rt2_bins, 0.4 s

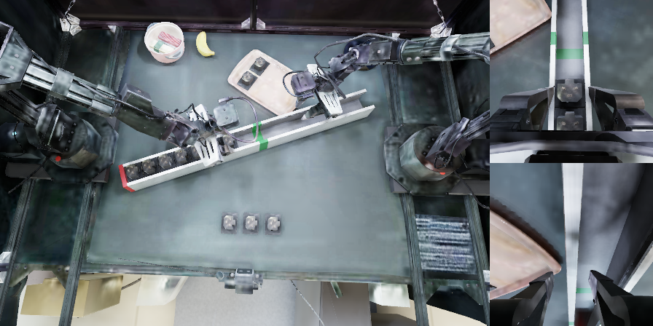R 121 -140 54, -18 46 -87, -93 -35 1, 34. L 17 56 72, 20 -55 -81, -94 -34 0, 47. Camera -270 -1 813, 30 2 -96, 4 -100 -1

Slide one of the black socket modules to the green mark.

0 128 128 128 129 128 129 255 128 129 138 128 128 128 61
